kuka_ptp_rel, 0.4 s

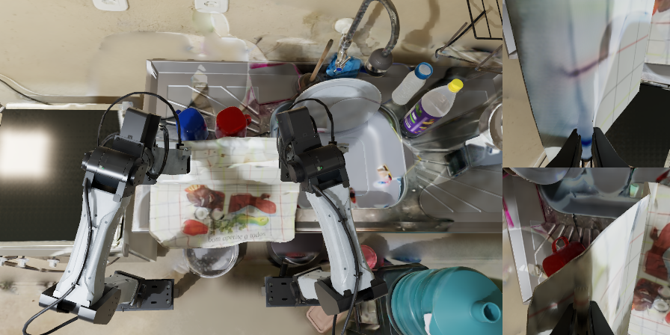R joints 18 86 106 -87 9 106, 298 -159 306, 43 -2 -90, -90 -1 -43, 9. L joints -18 85 106 -87 -9 74, 294 160 306, 43 2 -90, -90 1 -43, 9. Camera 0 -4 1148, 30 -7 -95, -2 -100 7

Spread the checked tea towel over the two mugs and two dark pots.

R: PTP_REL {A1 -0.16, A2 -0.10, A3 -0.32, A4 0.25, A5 -0.09, A6 -0.15}
R: GRIP(0.0)
L: PTP_REL {A1 0.06, A2 0.01, A3 0.02, A4 -0.06, A5 0.02, A6 0.06}
L: GRIP(0.0)
